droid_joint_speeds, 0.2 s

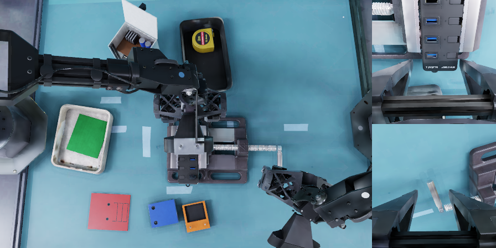R joints 33 4 35 -19 58 -30, -118 -192 70, 28 7 -96, 26 96 14, 41. L joints 6 25 0 -6 63 98, 29 15 63, -8 -1 -100, 1 100 -1, 63. Camera -152 4 806, 22 3 -98, 0 -100 -3

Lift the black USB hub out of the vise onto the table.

[-0.35, -0.57, 0.62, 0.71, -1.17, 0.10, 0.00, 0.00, -0.01, 0.01, 0.00, 0.00, 0.00, 0.09]
